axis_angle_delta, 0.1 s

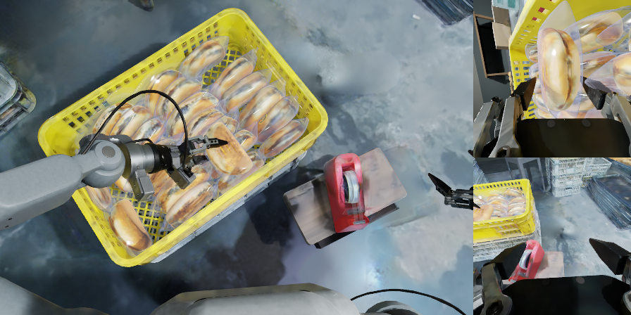R 301 -441 533, 75 32 -58, 41 -91 2, 101. L 403 41 386, 19 -80 -56, -26 51 -82, 73. Camera 142 14 1334, 24 -2 -97, -7 -100 0

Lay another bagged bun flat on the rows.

left position: -0.6 1.9 0.7; rotation: 0.96 0.27 -0.05 6.5; gripper: 7.3
